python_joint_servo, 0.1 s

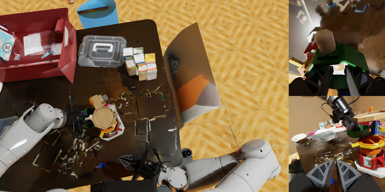R joints -25 -39 -46 -130 46 -27 -30, 193 70 159, 36 91 -20, 89 -40 -22, 4. L joints 26 -7 -7 -110 131 -33 36, 383 242 144, 25 -46 -85, 86 51 -2, 27. Camera 69 -40 1194, 38 2 -92, 1 -100 -1
right.servo_j([-0.438, -0.688, -0.807, -2.275, 0.799, -0.468, -0.529])
right.gripper.move(0.004)
left.servo_j([0.456, -0.124, -0.117, -1.925, 2.283, -0.577, 0.636])
left.gripper.move(0.027)

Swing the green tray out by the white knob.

right.gripper.move(0.003)
left.servo_j([0.457, -0.126, -0.116, -1.926, 2.274, -0.584, 0.629])
left.gripper.move(0.041)
